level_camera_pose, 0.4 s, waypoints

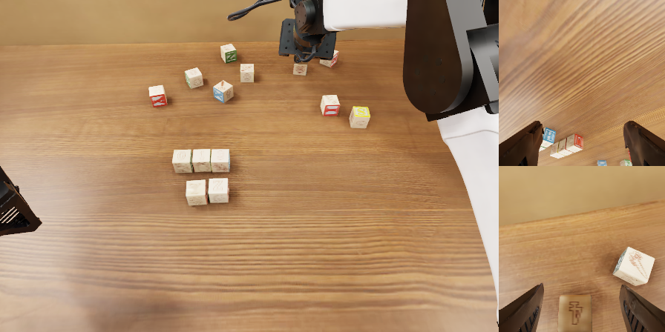R 123 383 637, 12 67 73, 98 1 -17, 62. L -288 331 198, 18 97 17, -73 2 68, 62. Camera 442, 0 79 62, 100 1 0
R531596409512567573598501483062 L428583300518597517427502568062

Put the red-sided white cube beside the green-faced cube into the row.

R531596409515566573598499481062
